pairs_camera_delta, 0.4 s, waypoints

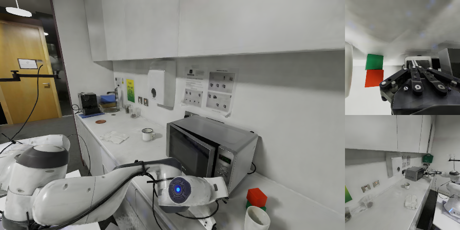R 225 354 645, 61 39 69, -65 -26 72, 0. Camera 571, 3 -95 -31

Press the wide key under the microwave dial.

position x=-22 y=-11 z=-29 rotation rx=-2.8 ry=-0.3 rz=+3.1
